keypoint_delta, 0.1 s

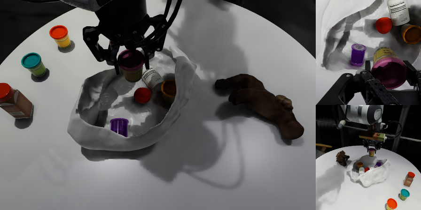R -51 375 280, 3 99 -14, 97 0 22, 50. Camera 563, 0 89 46, 100 0 0

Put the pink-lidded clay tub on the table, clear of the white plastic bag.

R483495555546501509466500498
